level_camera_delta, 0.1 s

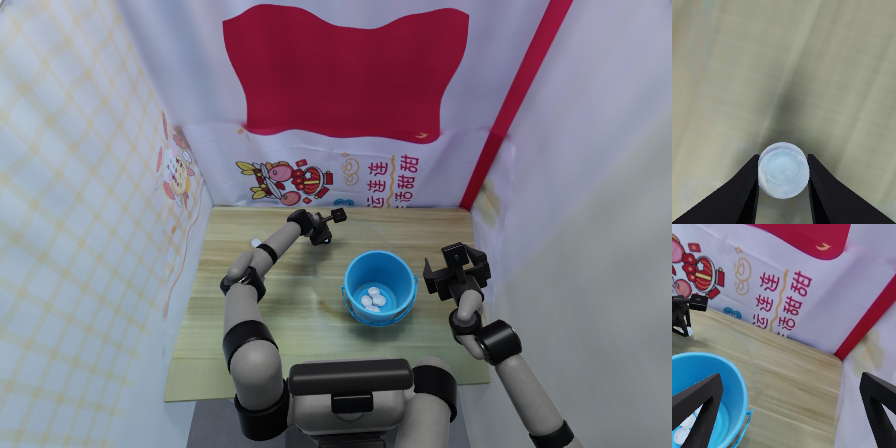R 249 750 399, -11 35 93, 93 -29 22, 89. L -40 1117 668, 35 93 14, 35 0 -94, 30. Camera 1179, 0 84 54, 100 1 0

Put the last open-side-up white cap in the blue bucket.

L504447490500506501489
